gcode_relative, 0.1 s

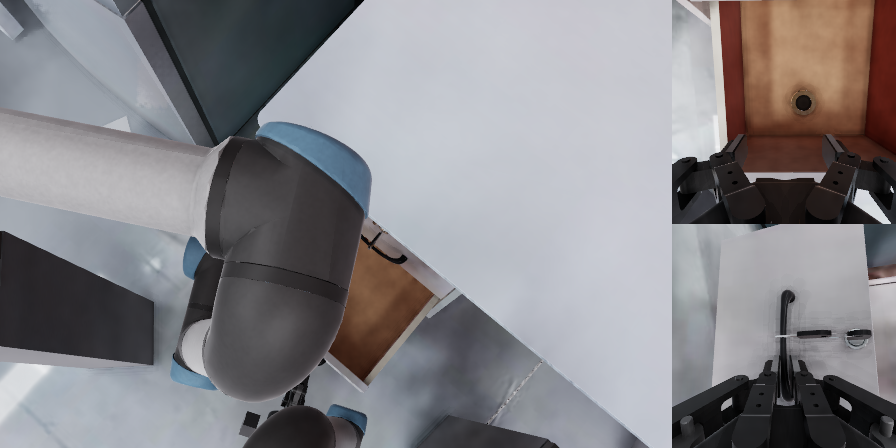R 81 -29 189, 95 9 -29, 30 -11 95, 8. L 206 5 336, 7 -2 -100, -34 -94 -1, 68. Camera 60 -102 1585, 21 8 -97, 36 -93 0

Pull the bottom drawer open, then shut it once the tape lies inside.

T1 G91 G1 X0.0 Y0.0 Z0.0 A0.0 B0.0 C0.0 S0.2
T2 G91 G1 X0.1 Y-0.1 Z-0.4 A0.0 B0.0 C0.0 S67.9
